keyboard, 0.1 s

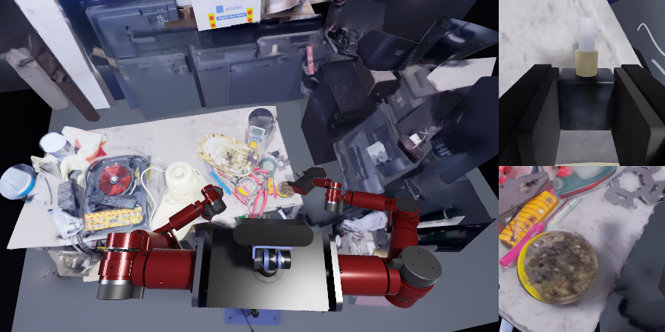R 242 1240 565, -42 79 46, 74 0 67, 73. L -166 1342 433, 0 100 0, -39 0 -92, 21. Camera 1392, 1 89 46, 100 -1 0

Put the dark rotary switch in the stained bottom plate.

R> x1 L> d5 r2 w14 i1 q4 l1 x21
